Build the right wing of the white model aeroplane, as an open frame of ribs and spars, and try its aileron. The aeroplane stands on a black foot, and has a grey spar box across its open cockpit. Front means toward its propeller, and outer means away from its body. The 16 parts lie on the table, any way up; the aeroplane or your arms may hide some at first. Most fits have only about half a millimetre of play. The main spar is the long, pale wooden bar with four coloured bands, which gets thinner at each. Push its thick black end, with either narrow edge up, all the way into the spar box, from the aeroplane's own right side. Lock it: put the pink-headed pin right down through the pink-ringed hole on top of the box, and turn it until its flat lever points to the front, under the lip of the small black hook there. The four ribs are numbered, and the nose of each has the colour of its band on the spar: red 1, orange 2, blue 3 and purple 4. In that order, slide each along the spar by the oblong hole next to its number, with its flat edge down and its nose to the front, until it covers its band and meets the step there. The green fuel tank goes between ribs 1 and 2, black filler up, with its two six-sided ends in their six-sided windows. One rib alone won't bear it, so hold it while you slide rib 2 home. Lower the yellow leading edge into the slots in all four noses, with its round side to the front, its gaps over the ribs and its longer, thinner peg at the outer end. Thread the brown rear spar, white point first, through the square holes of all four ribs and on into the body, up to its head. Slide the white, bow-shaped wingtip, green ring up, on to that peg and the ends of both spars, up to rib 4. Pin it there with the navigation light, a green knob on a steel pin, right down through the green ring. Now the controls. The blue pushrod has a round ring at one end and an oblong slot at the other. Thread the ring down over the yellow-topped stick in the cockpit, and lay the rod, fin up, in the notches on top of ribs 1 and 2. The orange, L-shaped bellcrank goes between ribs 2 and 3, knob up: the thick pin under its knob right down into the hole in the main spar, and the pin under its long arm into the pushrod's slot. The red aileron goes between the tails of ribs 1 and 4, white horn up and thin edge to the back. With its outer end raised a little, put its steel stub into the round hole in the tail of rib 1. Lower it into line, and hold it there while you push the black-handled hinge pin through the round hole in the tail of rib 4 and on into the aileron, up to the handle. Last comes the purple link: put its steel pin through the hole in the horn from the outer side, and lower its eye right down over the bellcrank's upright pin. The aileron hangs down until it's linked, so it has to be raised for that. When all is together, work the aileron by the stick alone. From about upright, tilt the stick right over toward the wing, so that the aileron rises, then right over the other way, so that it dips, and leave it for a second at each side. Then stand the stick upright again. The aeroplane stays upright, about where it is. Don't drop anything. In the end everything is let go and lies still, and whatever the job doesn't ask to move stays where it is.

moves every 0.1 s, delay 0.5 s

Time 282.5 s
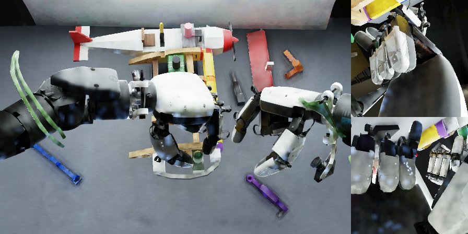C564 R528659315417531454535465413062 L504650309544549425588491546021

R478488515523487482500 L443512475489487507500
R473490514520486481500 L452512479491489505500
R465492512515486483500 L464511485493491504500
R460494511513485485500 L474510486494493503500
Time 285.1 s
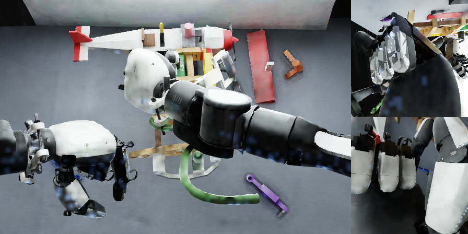C564 R496653343514598514582496444001 L468652290560535429570520569021

R499499506
R498499505
R498499503
R498499501
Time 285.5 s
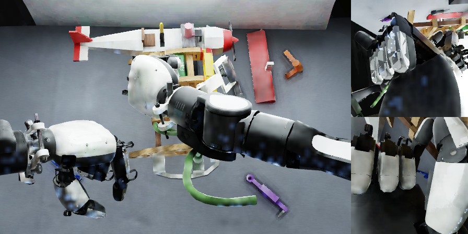C564 R497657343515598514583495445001 L468652290560535429570520569021

R499499501
hold
hold
hold
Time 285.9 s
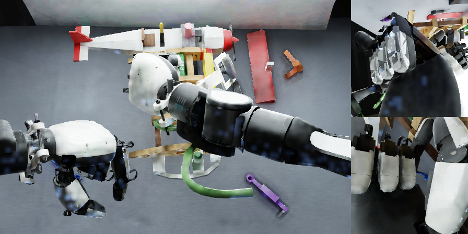C564 R497657345515598513583495445001 L468652290560535429570520569021

hold
R499495496 L497500502500494502507
R500492492 L494500505500489505507
R499486493 L488500508499483508506
R500484494 L485501510500480509505
R501485497 L480502514501475510505
R502487498 L478503515500470511505
R502494498 L476506516500468512500
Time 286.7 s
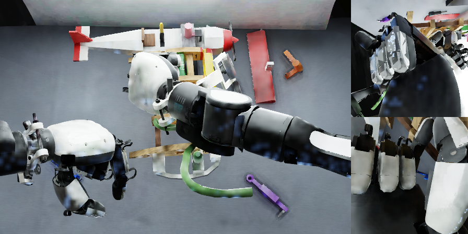C564 R496656344514598513583495445001 L468652290563536431566521572023

R502498499 L475508516501468512500
R503501499 L476510516501468511500
R503501499 L478512516501468510500
R503501499 L477514516503469510500
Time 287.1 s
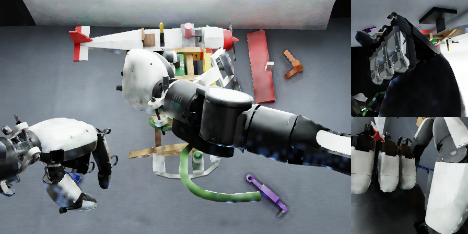C564 R495651343514598514584496446001 L463653294574543448544528586024

R502501499 L477516517504469511500
R502501499 L477519517505471512500
L478520518506471511500
L483520515506477511500
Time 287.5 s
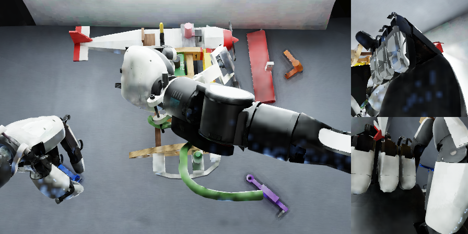C564 R495649343514598514584496446001 L452656302582556490491530595025

L489519512506481510500
L493517509504486508500
L496515507503490506500
L499511506503493504500
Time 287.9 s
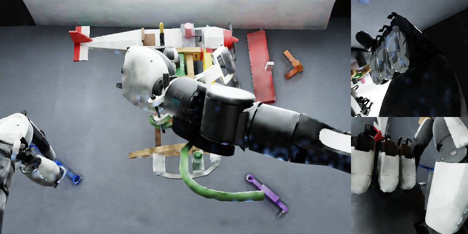C564 R495649342514598514584496445001 L440661309569566530446519582025

L499509504502494504500
L501505502501497502500
L503503500
L502502500
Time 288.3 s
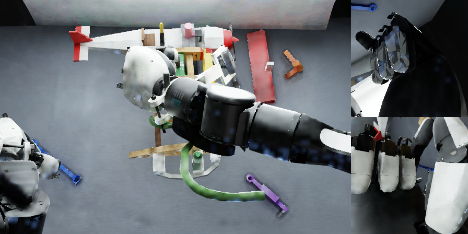C564 R495649342514598514584496445001 L434667314550570551426505567025

hold
hold
L502501500
hold
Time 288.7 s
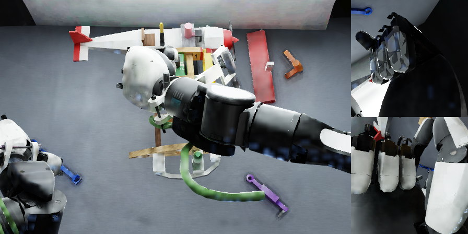C564 R495649342514598514584496445001 L433669315543571555421500562025

hold
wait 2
L501507502
L503515504
L505520504
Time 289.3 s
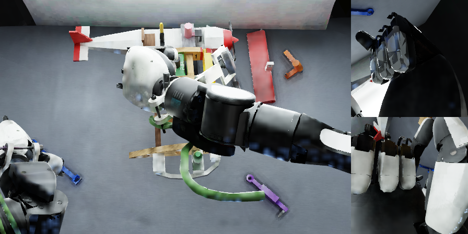C564 R495649342514598514584496445001 L433670315544571555421500562025

L506521504
L505518503
L505514503
L504510502
L503508502
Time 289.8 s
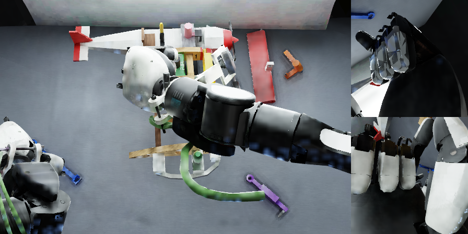C564 R495649342514598514584496445001 L433673316543571556420500561025

L502505501
L502502500
hold
hold
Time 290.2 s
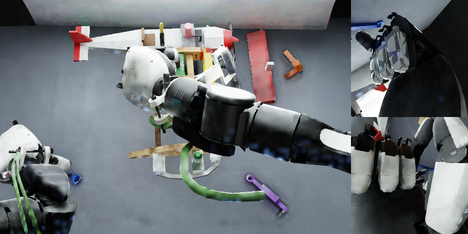C564 R495649342514598514584496445001 L434679317543571556421500561025

L502500499500501500472
L503500498500501499472
L502500498500500499485
L501500499500500500490
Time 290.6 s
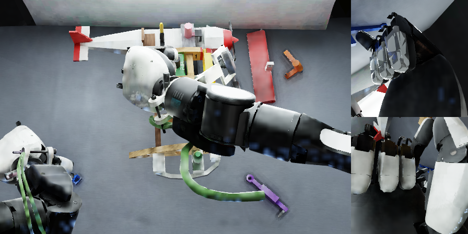C564 R495649342514598514584496445001 L435680318543571556421500561025

L500500500500500500490
L500500500500500500490
R505493505498506503540 L500488500
R510486510496511506540 L499475500
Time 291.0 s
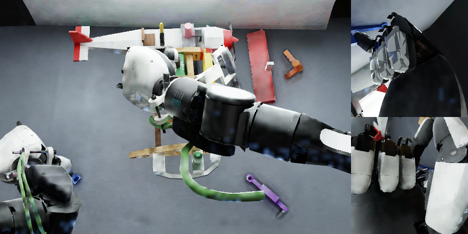C564 R495649342514598514584496445001 L435680318543571556421500561014

R516477517494517510540 L499468502502501499490
R521474521491521512540 L496467504503500500490
R528476525489525514540 L502472507507509497490
R530480527488529517540 L511476511512517493490
R531485528487530517538 L515476514513525493490
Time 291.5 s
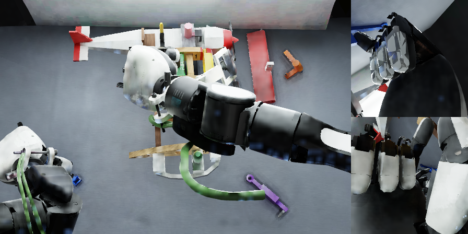C564 R496648342512599510581496442016 L436679317544572554421501562014

R530489528487529516528 L516474517513529493490
R529494527487529516518 L519472519511532493490
R528498526487529517511 L521473520509533494490
R523504523488526515507 L521474523505532496490
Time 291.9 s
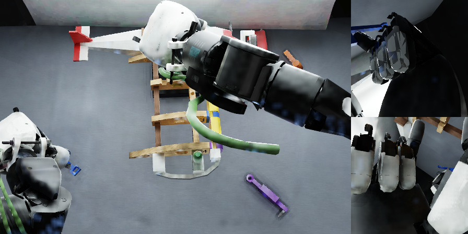C564 R503640349493600494561500421058 L439668320552565556427499568014

R521509520489523512505 L523477524502531498490
R514510516492517510500 L525476526499526499490
R509510512494513508500 L525479527498522503490
R506509509496509506500 L531480526495516504490
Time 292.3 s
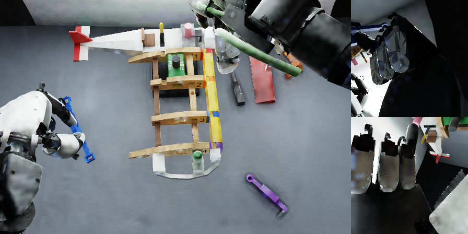C564 R515636359465592484525493403085 L451658326581546537461494592014

R503507507497507504500 L532482526494512508490
R500503504498504502500 L536482520493508507490
R498501501 L527488515496502506490
R496500500 L524490519499499513490
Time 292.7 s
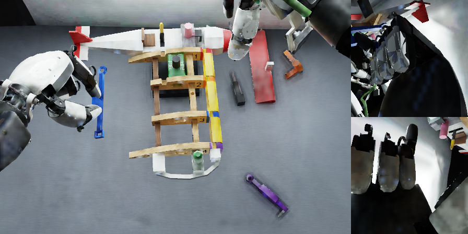C564 R522639366447584485500482402087 L460649334591540506496493600014

R497500500 L527488524500495519490
R498500500 L536482527503492520490
L537487519504492516490
L533491513505493514490
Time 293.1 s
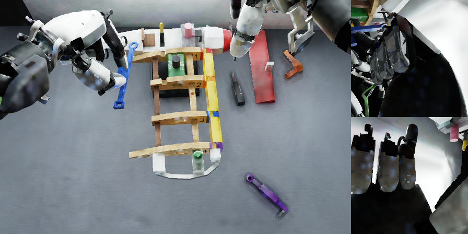C564 R525642369441579486491477403087 L473639344589543487513503599014

L523500507504496509490
L514507504503497506490
L507512502502499503490
L501516500
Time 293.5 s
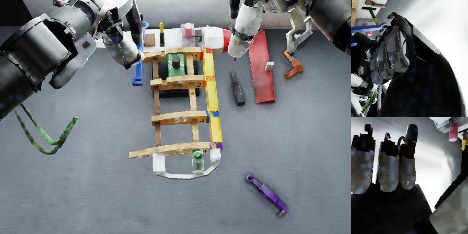C564 R524642368441579486491477403087 L481635353579562496501505600014

L499510500
L498503501
hold
hold
